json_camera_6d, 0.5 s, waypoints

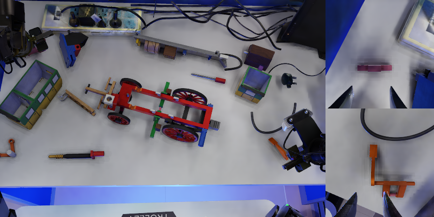R 342 113 820, -18 14 97, 89 -40 22, 33. L -379 -170 893, -21 -11 97, 91 -40 15, 46. Camera 856, 6 -38 -92
{"right": {"position": [0.342, 0.113, 0.820], "rotation": [-0.425, -0.904, 0.054, 0.888, -0.405, 0.219], "gripper": 0.033}, "left": {"position": [-0.379, -0.170, 0.893], "rotation": [-0.370, -0.911, -0.183, 0.906, -0.398, 0.147], "gripper": 0.046}}

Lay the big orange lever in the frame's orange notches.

{"right": {"position": [0.335, 0.119, 0.864], "rotation": [-0.411, -0.910, 0.050, 0.893, -0.391, 0.222], "gripper": 0.034}, "left": {"position": [-0.378, -0.173, 0.898], "rotation": [-0.364, -0.913, -0.185, 0.912, -0.390, 0.127], "gripper": 0.046}}
